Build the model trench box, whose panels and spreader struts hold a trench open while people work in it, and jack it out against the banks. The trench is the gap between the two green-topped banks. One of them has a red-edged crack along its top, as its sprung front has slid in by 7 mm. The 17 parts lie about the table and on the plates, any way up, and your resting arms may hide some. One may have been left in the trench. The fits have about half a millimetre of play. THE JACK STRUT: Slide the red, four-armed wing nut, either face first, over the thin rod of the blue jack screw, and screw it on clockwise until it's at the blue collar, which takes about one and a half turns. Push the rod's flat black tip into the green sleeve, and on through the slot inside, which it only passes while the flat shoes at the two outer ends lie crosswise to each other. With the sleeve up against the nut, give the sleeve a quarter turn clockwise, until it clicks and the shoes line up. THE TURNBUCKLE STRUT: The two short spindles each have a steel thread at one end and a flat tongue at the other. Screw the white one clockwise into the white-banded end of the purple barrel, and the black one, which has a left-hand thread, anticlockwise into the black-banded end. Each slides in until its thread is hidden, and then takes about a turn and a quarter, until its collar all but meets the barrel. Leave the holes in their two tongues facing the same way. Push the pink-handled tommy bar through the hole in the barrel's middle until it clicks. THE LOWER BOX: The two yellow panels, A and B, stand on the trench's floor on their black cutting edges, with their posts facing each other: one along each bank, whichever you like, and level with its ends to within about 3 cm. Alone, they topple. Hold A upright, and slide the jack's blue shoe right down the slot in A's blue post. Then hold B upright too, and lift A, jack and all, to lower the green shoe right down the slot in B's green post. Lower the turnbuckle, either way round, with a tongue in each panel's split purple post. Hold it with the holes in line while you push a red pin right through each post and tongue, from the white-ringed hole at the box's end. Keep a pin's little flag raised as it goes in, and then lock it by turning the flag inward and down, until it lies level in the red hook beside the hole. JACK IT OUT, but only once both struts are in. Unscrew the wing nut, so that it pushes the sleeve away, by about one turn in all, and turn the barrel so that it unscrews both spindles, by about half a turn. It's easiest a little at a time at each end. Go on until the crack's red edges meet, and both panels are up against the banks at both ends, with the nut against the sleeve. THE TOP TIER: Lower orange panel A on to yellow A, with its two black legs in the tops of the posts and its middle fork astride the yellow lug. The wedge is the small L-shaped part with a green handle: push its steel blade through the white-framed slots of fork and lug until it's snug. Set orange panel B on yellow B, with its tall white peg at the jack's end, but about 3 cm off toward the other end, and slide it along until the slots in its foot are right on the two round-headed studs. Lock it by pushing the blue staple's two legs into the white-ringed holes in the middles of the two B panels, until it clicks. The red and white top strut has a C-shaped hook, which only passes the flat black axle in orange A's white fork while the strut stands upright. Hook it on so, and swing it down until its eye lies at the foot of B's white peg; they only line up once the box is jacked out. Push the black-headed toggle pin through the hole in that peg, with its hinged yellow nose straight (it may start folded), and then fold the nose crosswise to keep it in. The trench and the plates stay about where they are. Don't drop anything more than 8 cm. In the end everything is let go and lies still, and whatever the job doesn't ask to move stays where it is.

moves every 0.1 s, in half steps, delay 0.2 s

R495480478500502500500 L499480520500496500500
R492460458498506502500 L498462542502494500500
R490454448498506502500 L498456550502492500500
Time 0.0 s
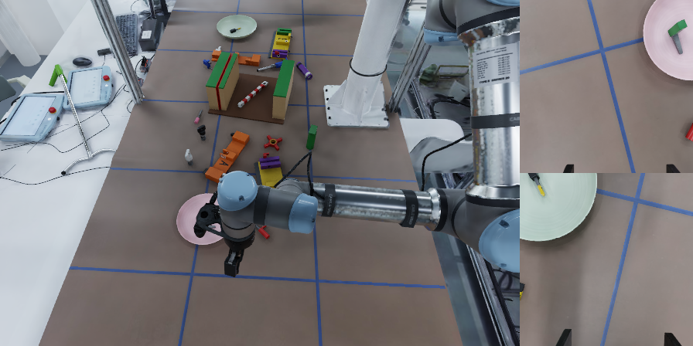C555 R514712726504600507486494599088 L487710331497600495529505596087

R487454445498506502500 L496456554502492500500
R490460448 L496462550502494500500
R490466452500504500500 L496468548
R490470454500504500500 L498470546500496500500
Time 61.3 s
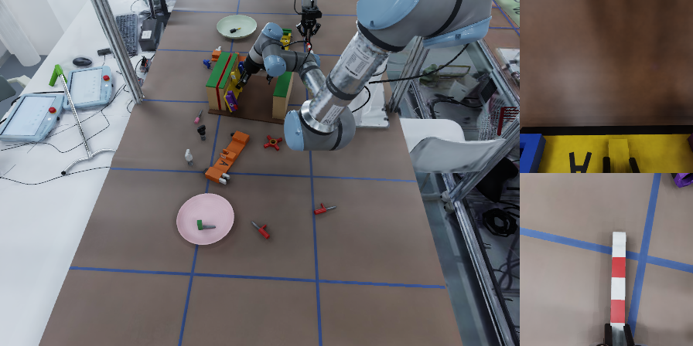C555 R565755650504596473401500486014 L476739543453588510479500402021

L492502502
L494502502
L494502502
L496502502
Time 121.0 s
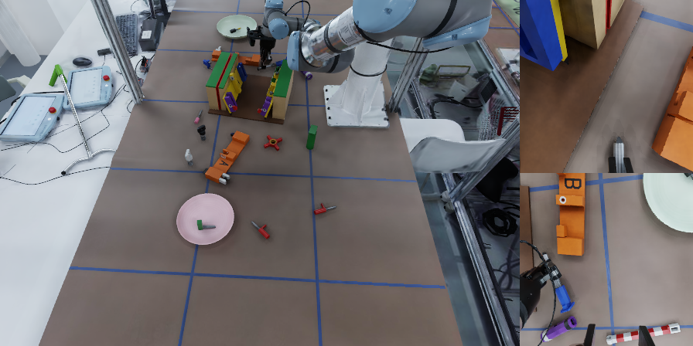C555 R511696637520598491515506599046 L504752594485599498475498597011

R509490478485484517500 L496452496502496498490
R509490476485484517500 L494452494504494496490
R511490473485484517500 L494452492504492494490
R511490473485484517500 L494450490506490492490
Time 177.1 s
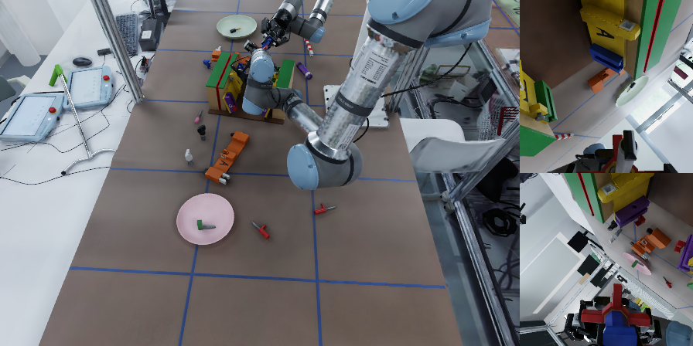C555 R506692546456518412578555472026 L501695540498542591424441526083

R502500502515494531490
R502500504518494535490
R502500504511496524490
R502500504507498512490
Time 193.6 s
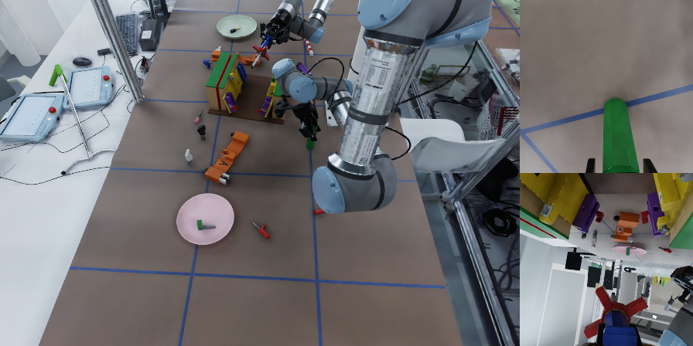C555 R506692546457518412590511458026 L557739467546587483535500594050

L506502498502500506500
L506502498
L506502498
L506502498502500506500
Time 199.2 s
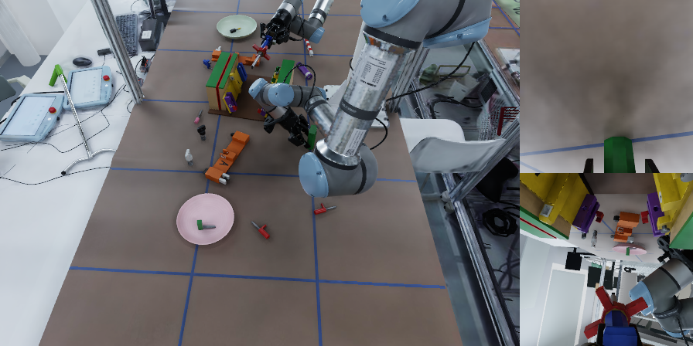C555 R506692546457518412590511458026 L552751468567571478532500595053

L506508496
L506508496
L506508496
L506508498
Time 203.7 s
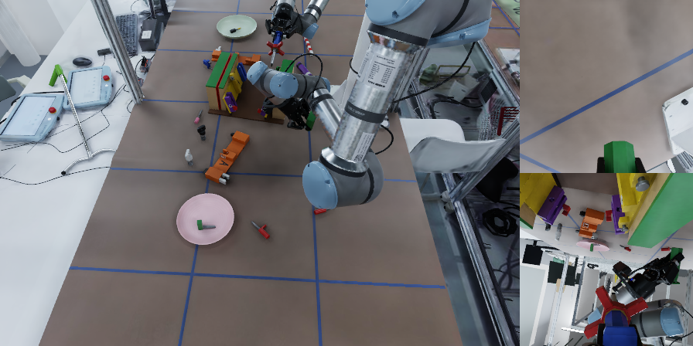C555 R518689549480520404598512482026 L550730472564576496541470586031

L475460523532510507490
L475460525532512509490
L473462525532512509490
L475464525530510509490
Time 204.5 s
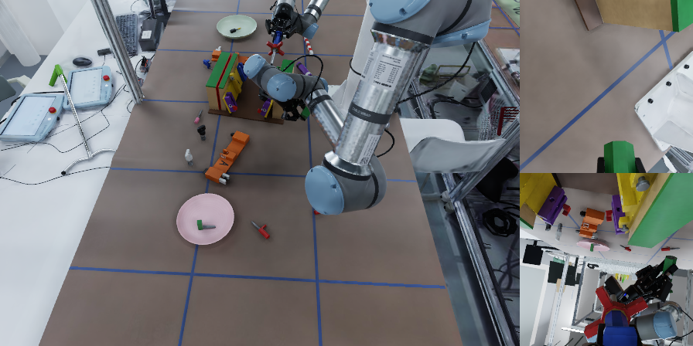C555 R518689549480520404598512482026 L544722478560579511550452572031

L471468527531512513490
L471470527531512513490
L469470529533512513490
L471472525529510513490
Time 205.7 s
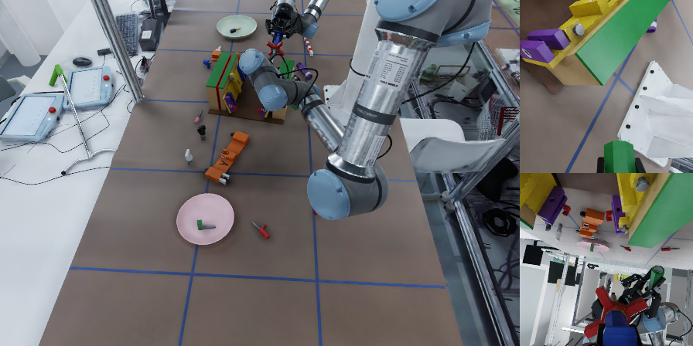C555 R518690549480520404598512482026 L535712488551579533567439543031

L469480527527510517490
L467478530529510519490
L465478532529512521490
L469482527525510519490
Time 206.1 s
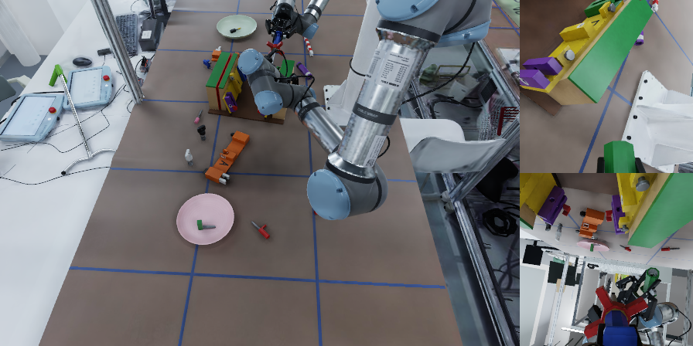C555 R518689549480520404598512482026 L532710491548578540572439533031

L467482530527510521490
L467482530527510521490
L465480532529510523490
L471482527523510519490
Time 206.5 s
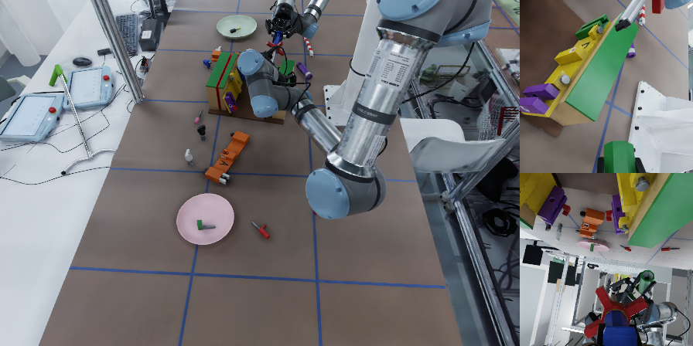C555 R518689549480520404598512482026 L528708495543577547579442521031

L469482527525510521490
L467482530525510523490
L465482532529510527490
L464482534531512529490
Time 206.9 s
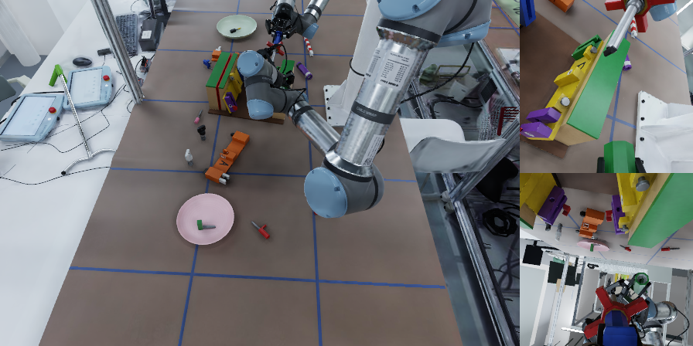C555 R518689549480520404598512482026 L525706498539575554584447512031

L464482534531512531490
L464482534531512531490
L471484525523508525490
L473484523521508525490
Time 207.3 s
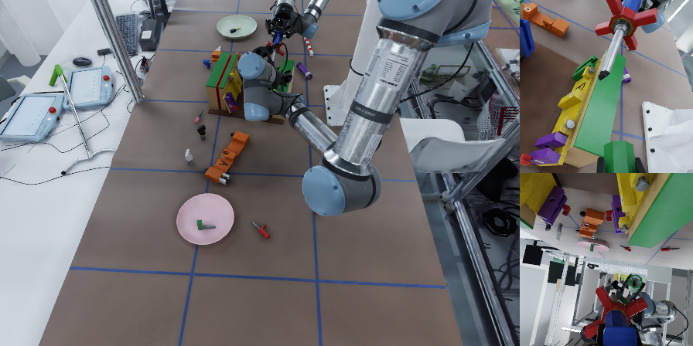C555 R518689549480520404598512482026 L521705502534572561590456502031

L475486521521506523490
L475486523521506525490
L477488521521506523490
L479488521519506523490
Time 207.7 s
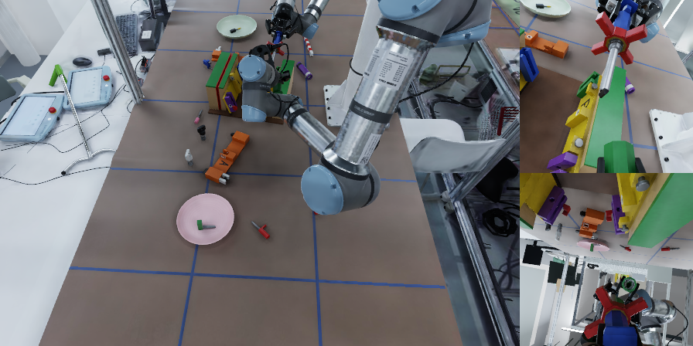C555 R518689549480520404598512482026 L518703504529569567594466495031

L481488521519506523490
L483488519517506523490
L485490519517506521490
L485490517515506519490
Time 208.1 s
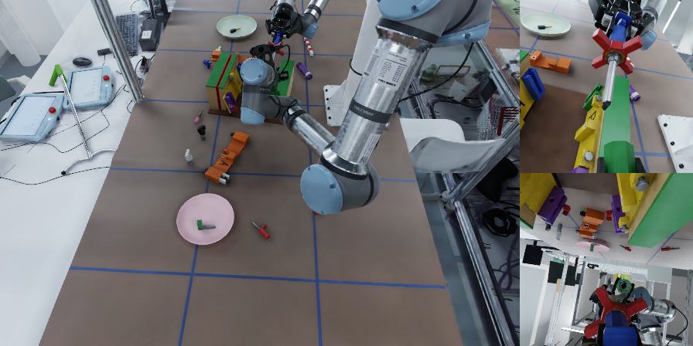C555 R518689549480520404598512482026 L515702507524566572597476490031

L489492515513504515490
L489492513511504516490
L491492512511504516490
L490492510511504516490
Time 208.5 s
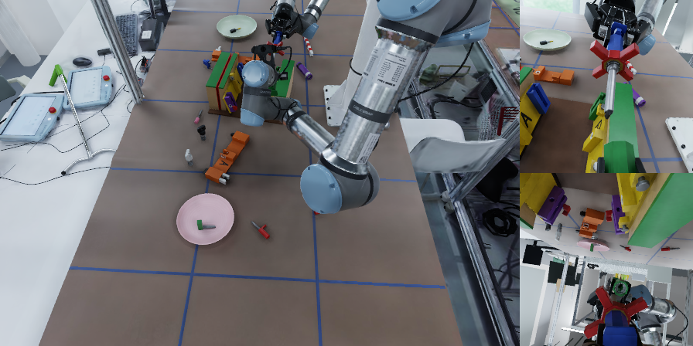C555 R518689549480520404598512482026 L514701508520563575598484487031

L490492510509504516490
L490492508509502514490
L492494508509502514490
L492494506509502512490
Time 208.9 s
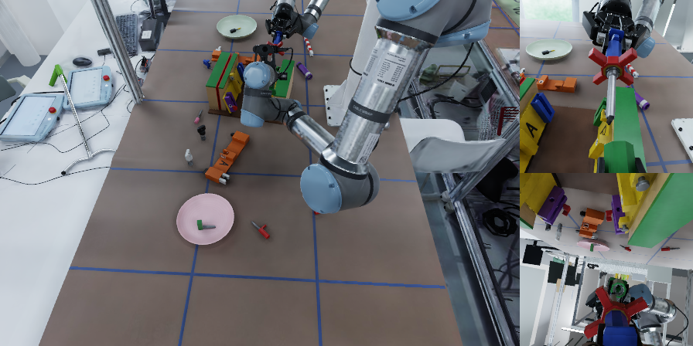C555 R518689549480520404598512482026 L513700510518561577598491484031

L492496506507502512490
L492496506507502512490
L494496506504502508490
L494496504506502510490
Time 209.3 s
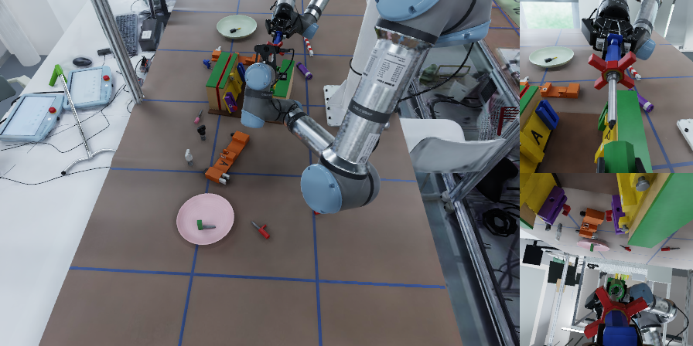C555 R518689549480520404598512482026 L512699510515559579599496483031

L494496504506502510490
L494494506507502512490
L494496506507502512490
L494494506507502512490
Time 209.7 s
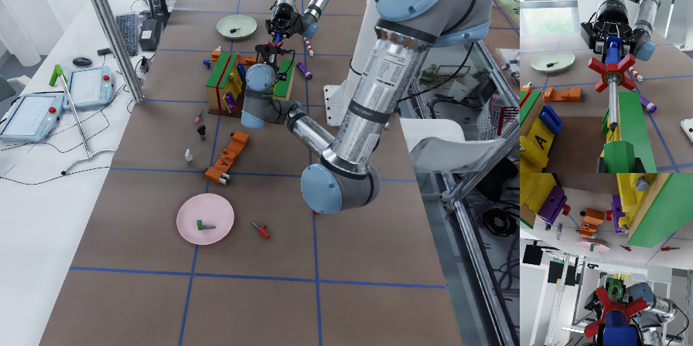C555 R518689549480520404598512482026 L511699511514558580598501482031

L494494506507502512490
L494496504506502510490
L496498502504500506490
hold
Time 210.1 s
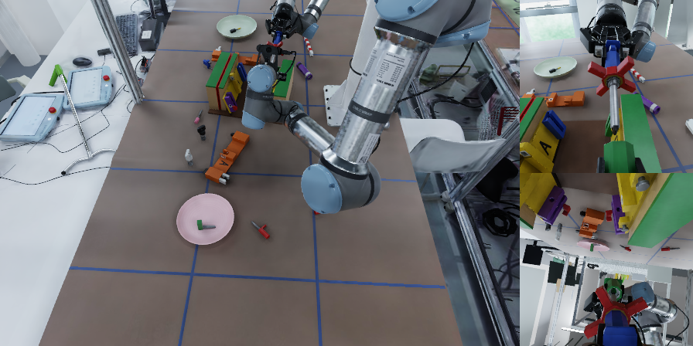C555 R518689549480520404598512482026 L511698512512556582598506482031

hold
hold
hold
hold
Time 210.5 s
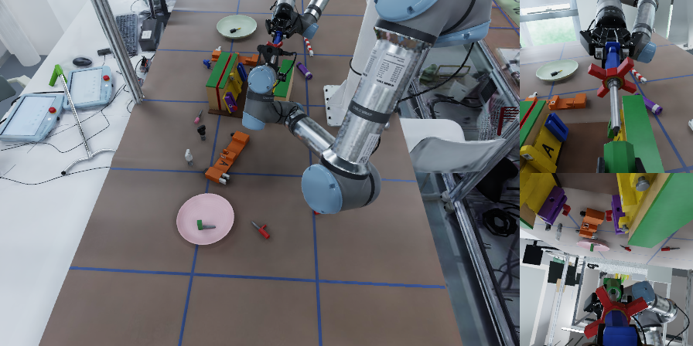C555 R518689549480520404598512482026 L510698512511555583598508482031

R500502496498500496490
R500504492494500492490
R498504490494500492490
R497504488496500494490
R497504488
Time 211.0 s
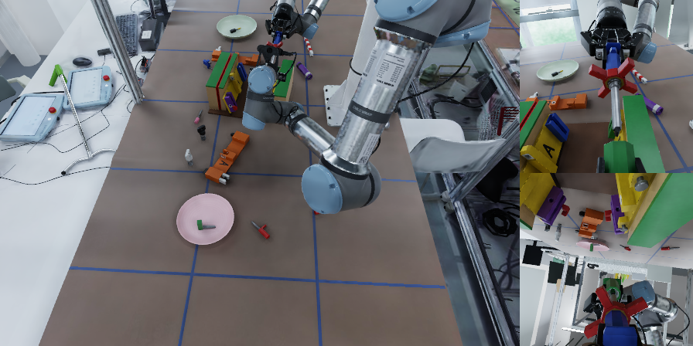C555 R518690549480519404598511482026 L510698512511555583598508482031

R497502488
R497502488
R497502486
R497504486
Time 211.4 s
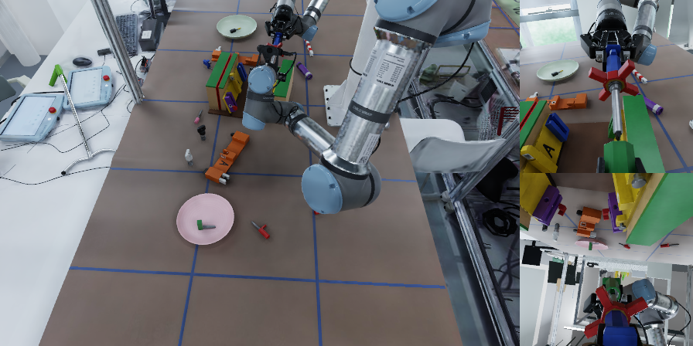C555 R518690548481518404598509482026 L510698512511555583598508482031

R497504486
R497504488
R497502488
R497502488
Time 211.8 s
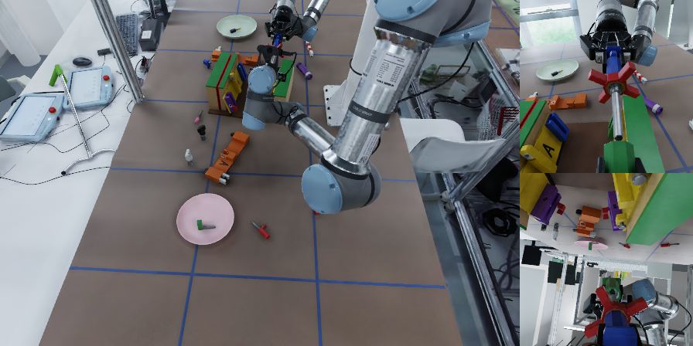C555 R517690546481518404598509482026 L510698512511555583598508482031

R497502488
R495504482
R495506478
R493506474
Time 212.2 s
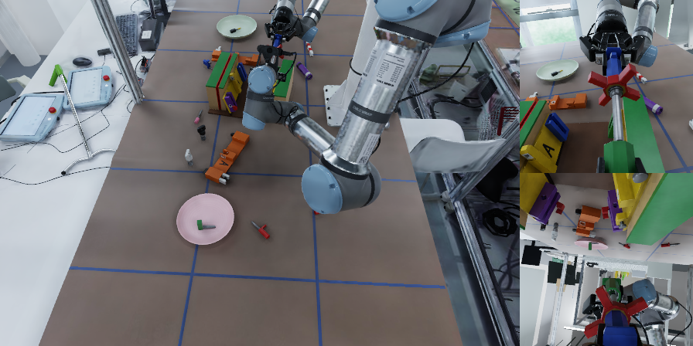C555 R517690545481518404598509482026 L510698512511555583598508482031

R493506472
R493506470
R493506470
R493506468
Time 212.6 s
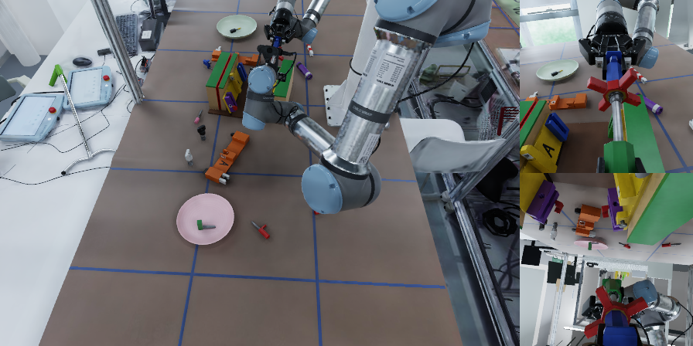C555 R517691542481518404598509482026 L510698512511555583598508482031

R495506468
R495506468
R495506468
R493506468
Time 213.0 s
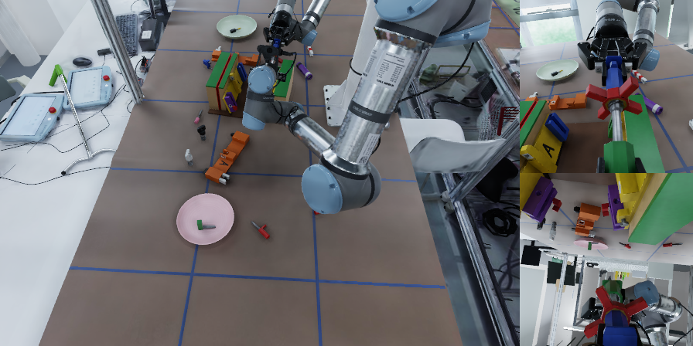C555 R516692539481518404598509482026 L510698512511555583598508482031

R493506470
R493506470
R495506472
R495506474
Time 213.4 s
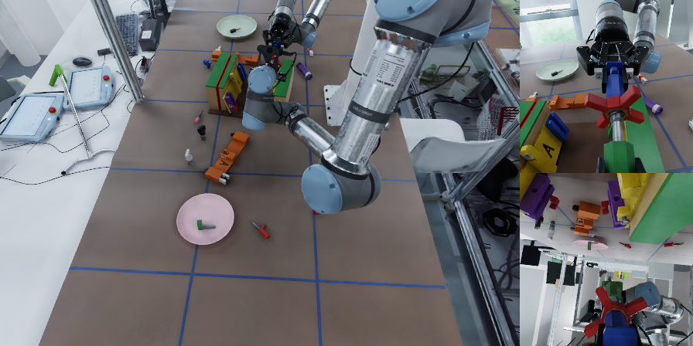C555 R515692535481518404598509482026 L510698512511555583598508482031

R495506476
R495506478
R495504478
R495504480
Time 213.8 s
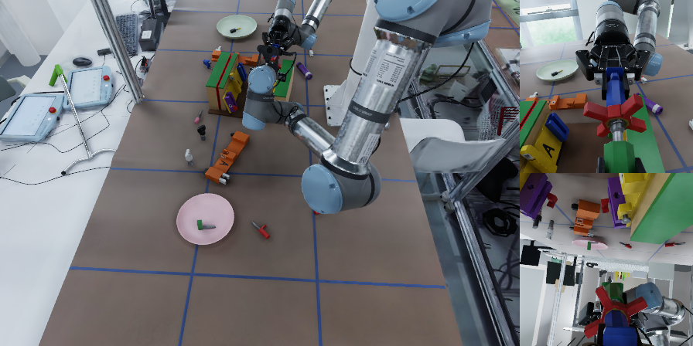C555 R514693532481518404598509482026 L510698512511555583598508482031

R497504482
R497504484
R497504486
R497502488
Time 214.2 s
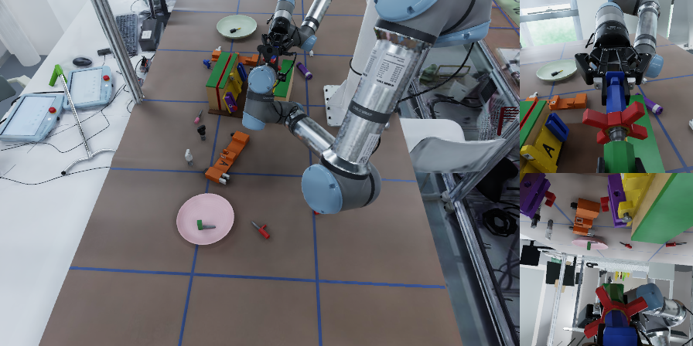C555 R514694530481518404598509482026 L510698512511555583598508482031

R497502488
R498502490
R498502490
R498502490
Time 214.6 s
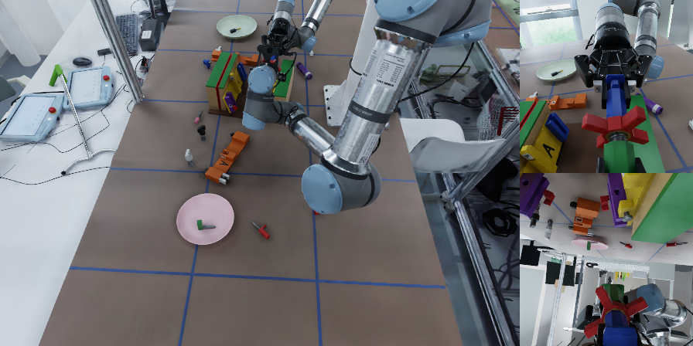C555 R514694529481518404598509482026 L510698512511555583598508482031

R498502490
R498502490
R498502490
R498502490
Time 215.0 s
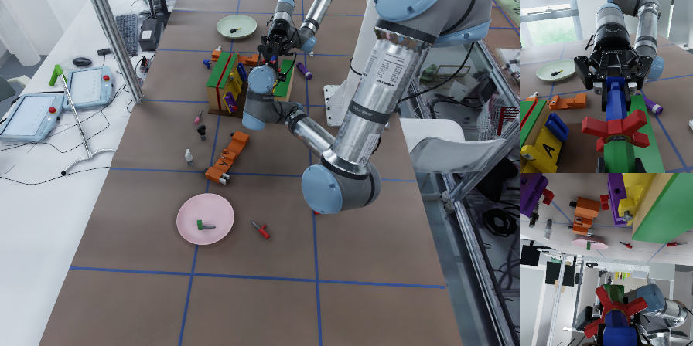C555 R514694528481518404598509482026 L510698512511555583598508482031

R498502490
R498502490
R498502490
R498502492
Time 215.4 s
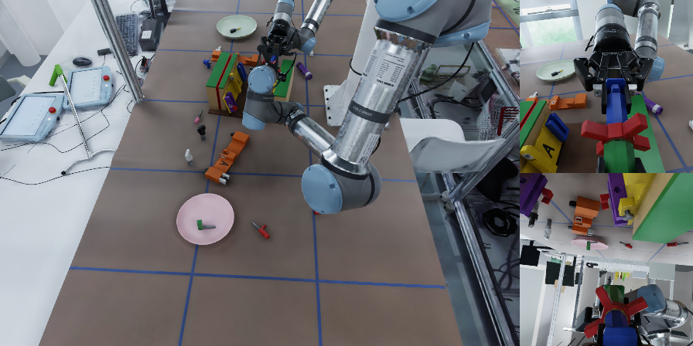C555 R513694527481518404598509482026 L510698512511555583598508482031

R500502494
R500502496
R500502496
hold
hold
R500500500
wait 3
R500500500495506470490
R500500500487512441490
R500500500482518415490
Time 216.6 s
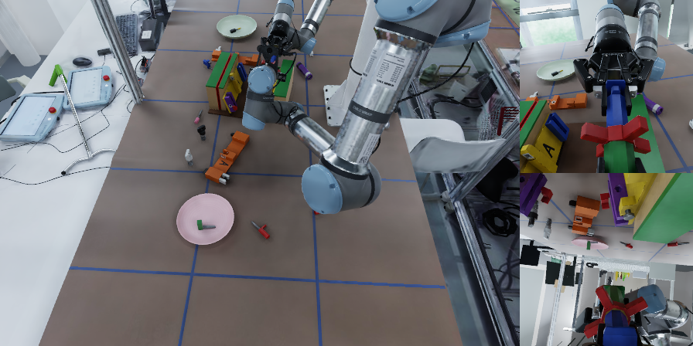C555 R513694526481518404598508482026 L510698512511555583598508482031

R500500500479522397490
R500500500477522387490
R500500500476524381490
R500500500476524379490
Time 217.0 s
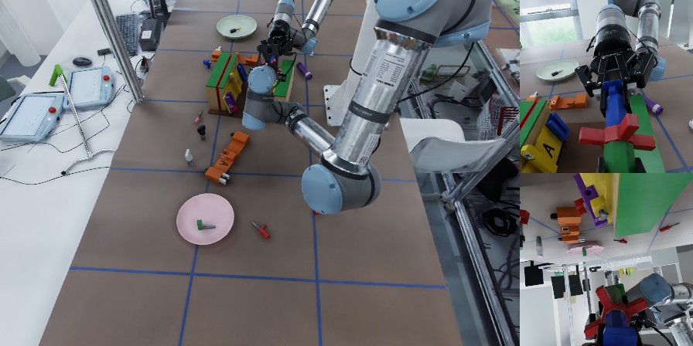C555 R513694526480518404594477476026 L510698512511555583598508482031

R500500500476524379490
R500500500474524379490
R500500500474524379490
R500500500474524379490
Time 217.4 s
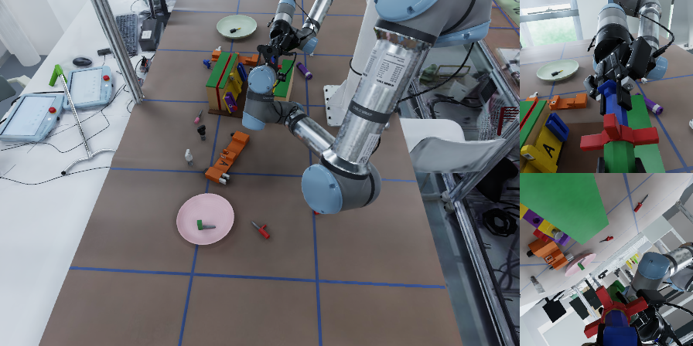C555 R513694526480519404569433472026 L510698512511555583598508482031

R500500500474524377490
R500500500482518407490
R500500500487512437490
R500500500494508464490
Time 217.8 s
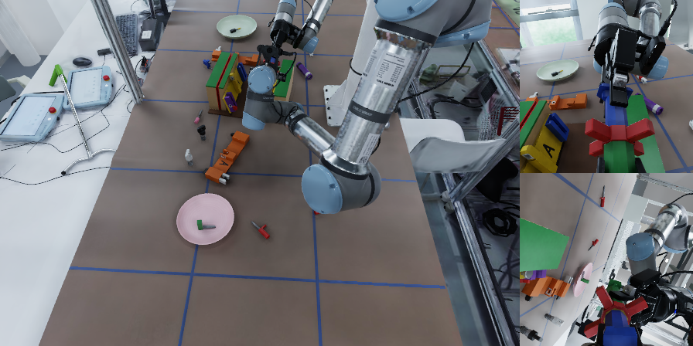C555 R513694526479519404524406477026 L510698512511555583598508482031

R500500500497504482490
R500500500500502492490
hold
hold
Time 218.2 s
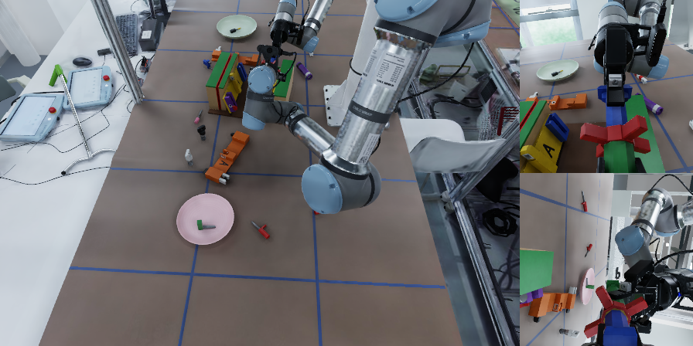C555 R513694526479519404503402480026 L510698512511555583598508482031

hold
hold
hold
R500500500500500500520
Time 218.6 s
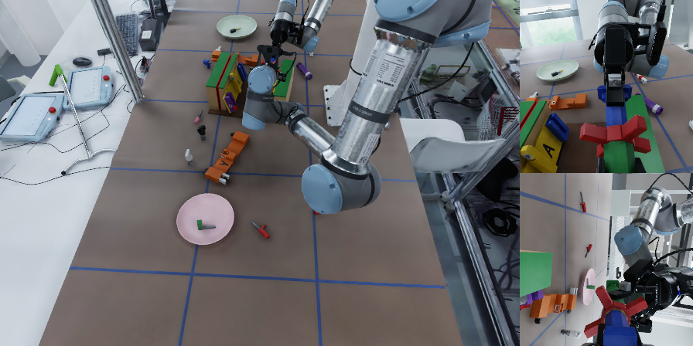C555 R513694526479519404502402480026 L510698512511555583598508482031

R500500500500500500520
R500500500500500500520
R500500500500500500520
R500500500500500500517
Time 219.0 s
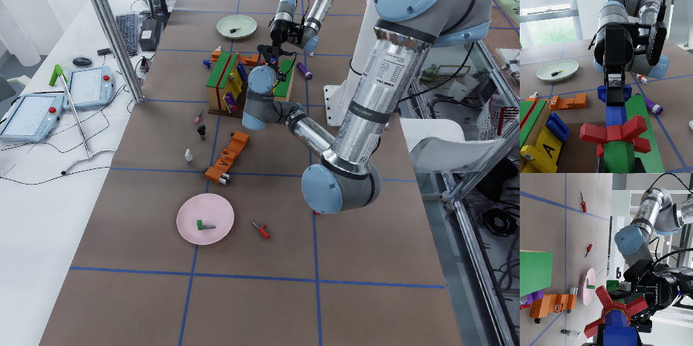C555 R513694526479519404502402480026 L510698512511555583598508482031

hold
hold
hold
hold
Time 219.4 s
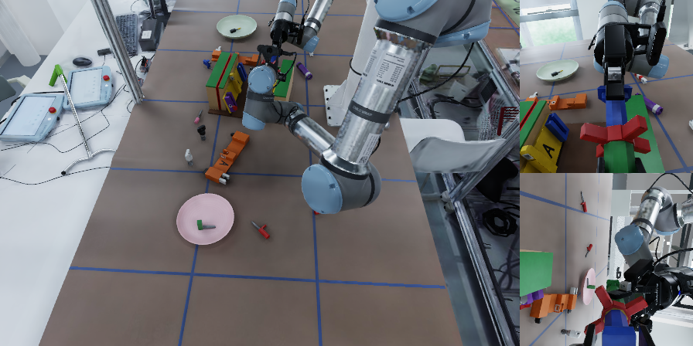C555 R513694526479520404502402480046 L510698512511555583598508482031

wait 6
R502498510
R505496522
R507494530
R508492538
R508490544
R508488546
R508488548
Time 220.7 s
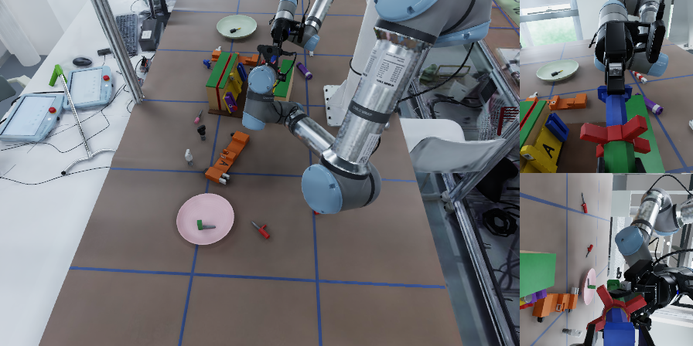C555 R514694529479520404502402480046 L510698512511555583598508482031

R508488550
R508488550
R508490542
R506474534499500512504 L507478482506498494490
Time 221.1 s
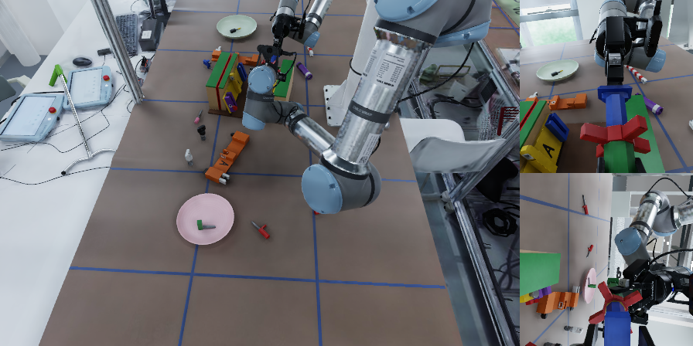C555 R515693535479520404502402480046 L510698512511555583598508482031

R505458528497502522500 L514456465509496488490
R505438518494504536500 L521422445519492475490
R505422512492506548500 L527396431524490465490
R504418498493508556500 L525384435530488457490
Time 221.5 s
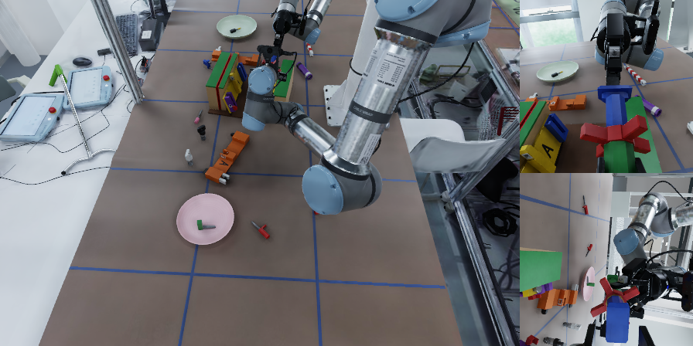C555 R516690539478518404505402480047 L511696510511553584598506483031

R504416490493510560500 L523378441532488450490
R501422476495512562500 L516380461534490448490
R501426468495514564500 L509386480534492446490
R498440464497512556500 L500406498528494453490
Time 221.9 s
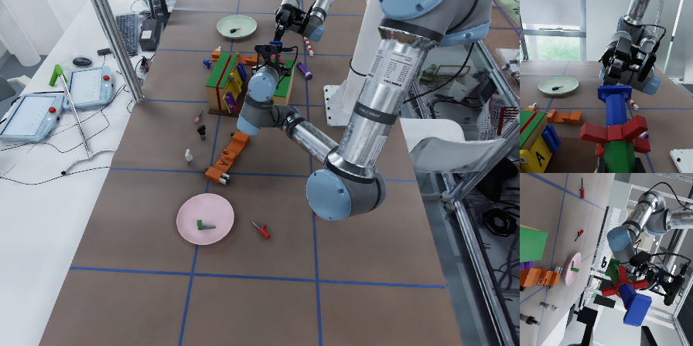C555 R516681539472510404526405483050 L514683503515541590599491488031

R496450464498512548500 L494424510524496459490
R496460466498510540500 L491438518520498465490
R497466468500510534500 L489448523519498469490
R497476474499508526500 L491460518513500477490
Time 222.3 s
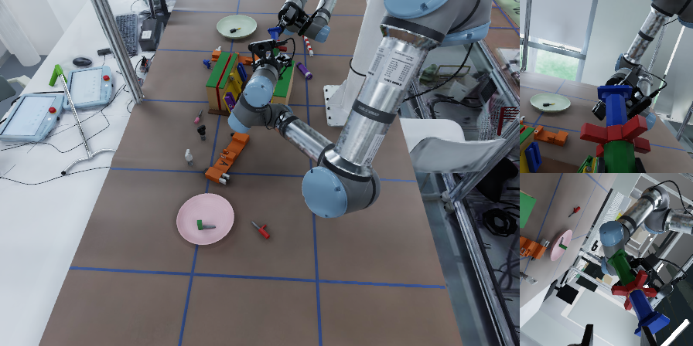C555 R516674535466501406547414482050 L515671502519526595595473488031

R495482474499508524500 L489466523513500479490
R495484476499506522500 L487470527511500479490
R493484474499508524500 L485470531511500479490
R493484472499508524500 L484470535511500479490
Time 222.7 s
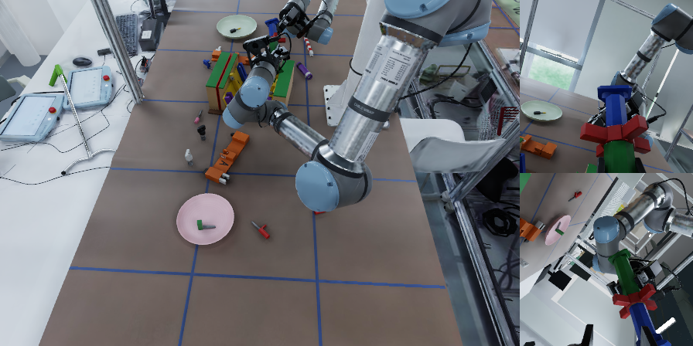C555 R516670532463497407557420480050 L514666505521518596592463487031

R493484472501508524500 L484470537513500477490
R495488478501506520500 L487476529509500484490
R495490482501506516500 L487478531509500484490
R495490484501504514500 L490482535509502484490
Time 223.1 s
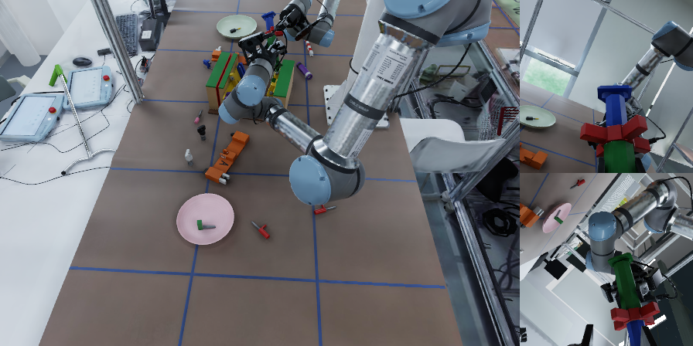C555 R515668529461493408563426479050 L512663508522511597588456485031

R495492484501504512500 L488482537509502484490
R495492486501504512500 L488482539509502484490
R495492486501504512500 L488484537509502486490
R495494488500504510500 L488484535507502486490
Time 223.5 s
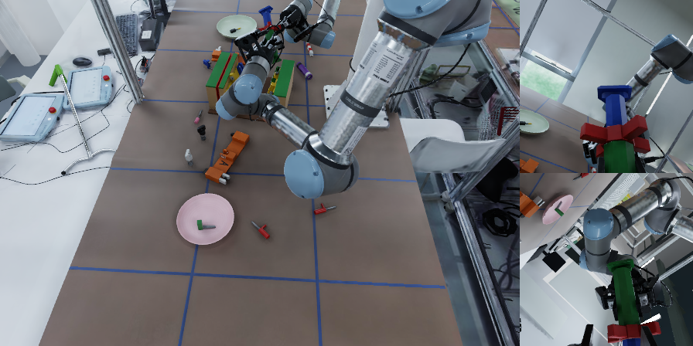C555 R515667527459490409568430477050 L510660512523506597585450483031

R495494488500504510500 L489486531507502488490
R496496490500504508500 L489488529507502488490
R496496492500502506500 L493490522506502492490
R498498494 L493492520504500492490
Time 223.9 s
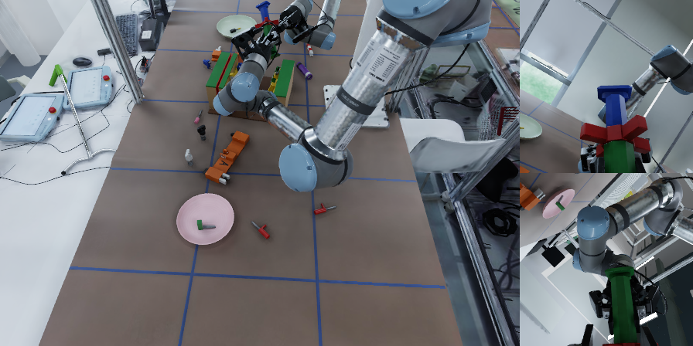C555 R514666526458489410570433476050 L509658516524502597582446480031

R498498496 L495494518504500494490
L495494518504500494490
L495494518504502494490
L495494518504502494490
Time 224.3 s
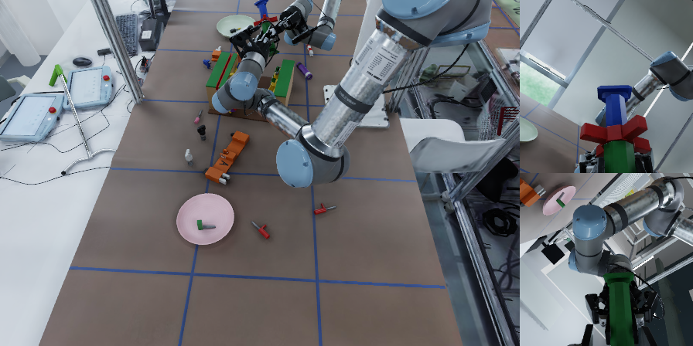C555 R514666525458488410571434475050 L508657519525499597580444479031

L495494516504502494490
L495496516502502494490
L497496514
L497496512502500496490
